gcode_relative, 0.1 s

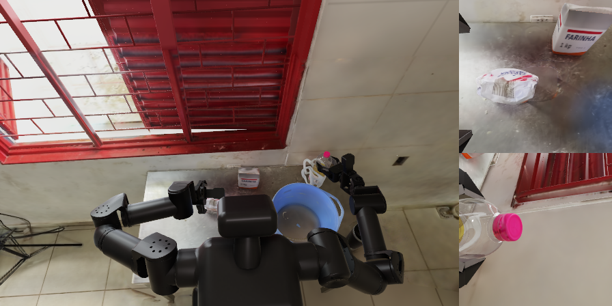R 513 -422 268, 86 36 -36, 38 -92 0, 65. L 390 147 189, 32 -22 -92, -94 4 -33, 107. Camera -173 47 1392, 56 -2 -83, -5 -100 -1

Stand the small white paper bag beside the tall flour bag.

T1 G91 G1 X-0.2 Y-7.6 Z-10.5 A-0.4 B-0.2 C-0.5 S24.0
T2 G91 G1 X-1.8 Y-0.2 Z-2.8 A0.9 B0.0 C-0.5 S106.6
